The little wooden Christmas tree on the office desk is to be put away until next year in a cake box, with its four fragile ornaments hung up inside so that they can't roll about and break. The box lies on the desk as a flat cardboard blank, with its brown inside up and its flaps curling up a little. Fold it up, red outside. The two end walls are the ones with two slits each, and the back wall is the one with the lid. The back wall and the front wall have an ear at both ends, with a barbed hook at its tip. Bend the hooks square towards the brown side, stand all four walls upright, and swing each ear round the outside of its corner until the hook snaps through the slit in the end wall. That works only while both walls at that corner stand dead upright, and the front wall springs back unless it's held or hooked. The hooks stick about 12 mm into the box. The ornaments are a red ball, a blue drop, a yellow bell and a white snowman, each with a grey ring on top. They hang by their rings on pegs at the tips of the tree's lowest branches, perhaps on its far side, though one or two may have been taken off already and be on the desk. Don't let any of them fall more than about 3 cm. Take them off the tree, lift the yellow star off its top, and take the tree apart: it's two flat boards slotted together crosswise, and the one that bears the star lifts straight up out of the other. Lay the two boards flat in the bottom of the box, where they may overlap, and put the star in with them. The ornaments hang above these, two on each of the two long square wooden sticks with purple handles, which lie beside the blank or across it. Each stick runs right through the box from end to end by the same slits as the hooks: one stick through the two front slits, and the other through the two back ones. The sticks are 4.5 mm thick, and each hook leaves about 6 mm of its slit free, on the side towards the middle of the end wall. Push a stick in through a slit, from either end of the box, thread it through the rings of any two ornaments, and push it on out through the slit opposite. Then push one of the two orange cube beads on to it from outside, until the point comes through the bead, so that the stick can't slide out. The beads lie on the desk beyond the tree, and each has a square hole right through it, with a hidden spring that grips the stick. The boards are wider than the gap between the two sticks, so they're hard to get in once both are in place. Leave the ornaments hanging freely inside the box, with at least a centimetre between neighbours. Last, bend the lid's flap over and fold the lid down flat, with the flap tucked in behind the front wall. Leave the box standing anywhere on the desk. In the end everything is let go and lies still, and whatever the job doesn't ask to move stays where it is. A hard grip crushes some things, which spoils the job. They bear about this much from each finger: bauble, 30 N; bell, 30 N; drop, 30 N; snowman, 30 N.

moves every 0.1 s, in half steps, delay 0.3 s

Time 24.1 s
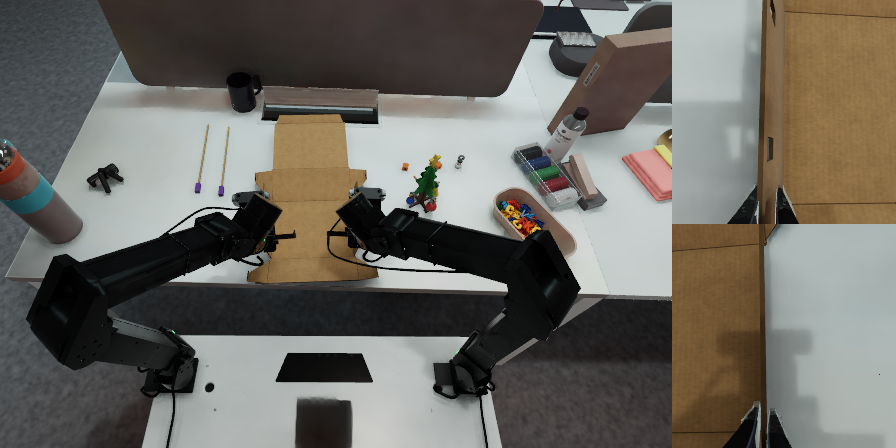C557 R520700376492581557600508503006 L463700372504582557600492505007

R462496497498496514500 L531494504503502485500
R462496497498496514500 L531494504502502486500
R469496496497496512500 L528494503503502488500
R473496495499496511500 L524494504503502490500
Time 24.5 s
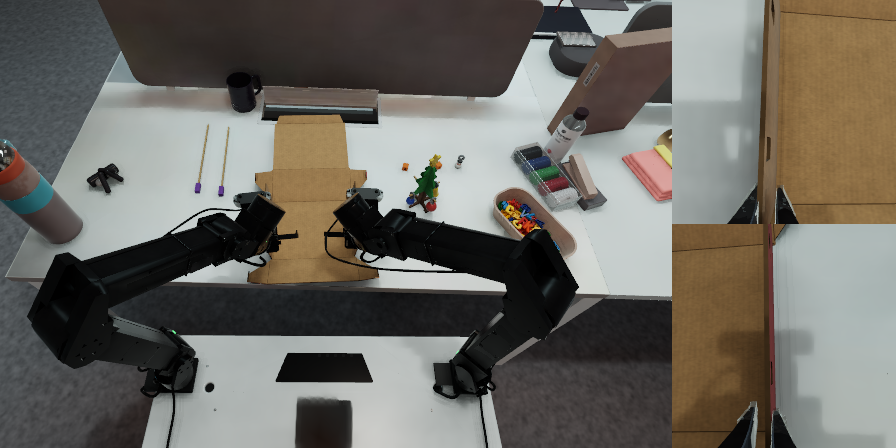C557 R518700375490581557599509504009 L465700372505582557599490507007

R473496495499496511500 L522494503503504490500
R473496495499496511500 L522494503503504490500
R475496497497496510500 L522494503503504490500
R478498497497496510500 L522494503503504490500
